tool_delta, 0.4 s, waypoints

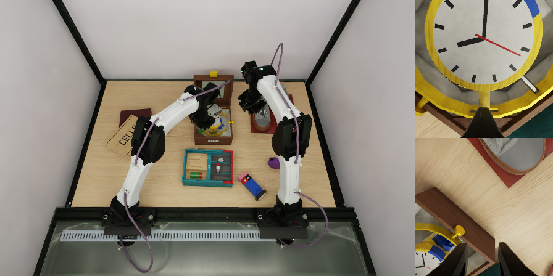R 186 799 602, -2 99 10, 70 8 -71, 27. L -10 865 564, 10 99 9, 71 0 -70, 0. Camera 961, 1 86 50, 100 -1 0

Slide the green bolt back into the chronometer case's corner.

R500500500500500500499 L501500497500501500500
